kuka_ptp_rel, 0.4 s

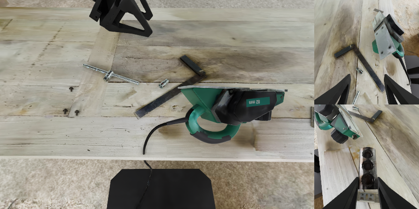R joints -66 92 80 -79 -39 72 -19, 412 -471 136, 33 72 -60, 91 -41 1, 31. L joints 107 -43 -107 104 95 -31 -32, 500 45 257, 0 -75 -66, -100 0 0, 55. Torso joints 105. Base. Camera 217 24 416, 50 0 -87, 0 -100 0

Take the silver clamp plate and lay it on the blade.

R: PTP_REL {A1 1.80, A2 0.75, A3 3.99, A4 3.15, A5 6.26, A6 -4.07, A7 -9.22}
R: GRIP(18.1)
L: GRIP(56.3)
